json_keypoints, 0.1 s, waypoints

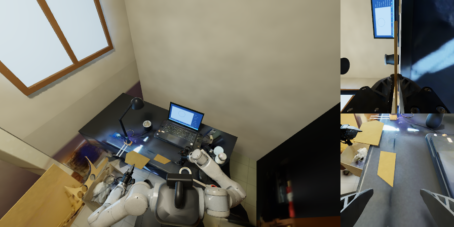R 345 -16 104, 25 64 -73, 93 -36 -1, 80. L 297 373 9, 95 -33 0, 0 -1 -100, 3. Camera -103 49 1240, 64 1 -77, 4 -100 2
{"right": {"points": [315.6, -92.4, 191.1, 298.6, 2.5, 104.0, 391.4, -33.8, 103.3]}, "left": {"points": [183.2, 412.4, 8.8, 296.6, 373.3, -2.3, 296.7, 373.4, 20.2]}}

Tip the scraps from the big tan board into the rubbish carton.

{"right": {"points": [314.3, -92.3, 191.2, 298.2, 2.3, 103.6, 391.1, -34.4, 103.8]}, "left": {"points": [228.4, 395.5, 5.0, 341.4, 355.0, -5.0, 341.4, 355.2, 15.0]}}
